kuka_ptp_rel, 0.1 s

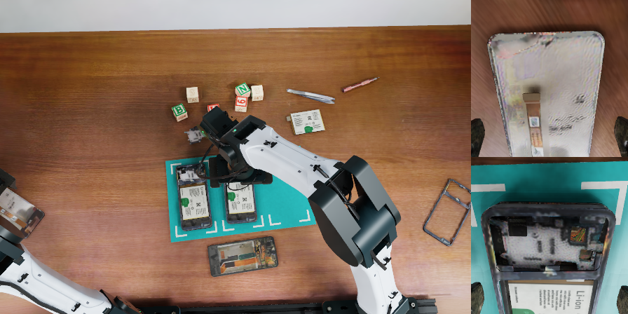R joints 40 123 89 -54 0 38, 310 15 31, 1 1 -100, 5 -100 -1, 91. L joints 50 126 94 -57 0 -7, 270 571 30, 1 0 -100, 84 -55 0, 88. Camera 37 46 907, 35 -3 -94, -3 -100 1

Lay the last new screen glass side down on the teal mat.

R: PTP_REL {A1 -1.08, A2 -0.47, A3 0.26, A4 -0.95, A5 0.05, A6 1.22}
R: GRIP(91.4)
L: PTP_REL {A1 0.01, A2 0.38, A3 -0.20, A4 0.37, A5 0.00, A6 0.01}
L: GRIP(88.2)
